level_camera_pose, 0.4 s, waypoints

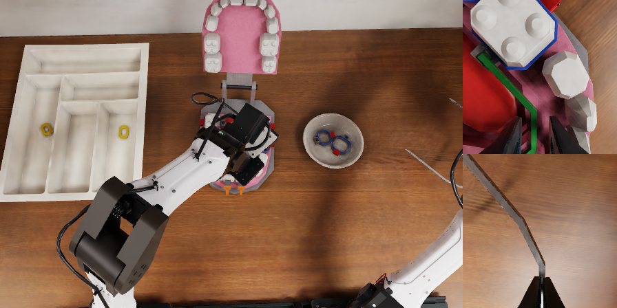R 613 771 330, 3 100 4, 99 -4 16, 3. L 40 842 304, 22 95 22, 70 0 -71, 21. Camera 906, 1 93 36, 100 -1 0
R653693332503600504599496516003 L510711326522595522570500429021

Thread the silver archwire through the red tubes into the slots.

R653692332504600504599496516000 L511707327524594524570500429022
